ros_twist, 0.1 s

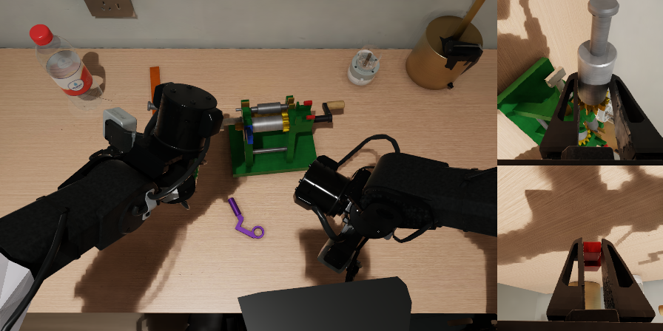R 250 -152 68, 30 -24 -92, 63 78 0, 14. L 396 113 182, 80 -7 -60, 56 -29 78, 25. Camera 100 56 683, 37 -4 -93, -12 -99 0

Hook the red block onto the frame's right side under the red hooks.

right_twist: {linear: {x: -0.002, y: 0.003, z: -0.004}, angular: {x: 0.00, y: 0.00, z: 0.00}}
right_gripper: {position: 0.000}
left_twist: {linear: {x: 0.000, y: 0.000, z: 0.000}, angular: {x: 0.00, y: 0.00, z: 0.00}}
left_gripper: {position: 0.000}
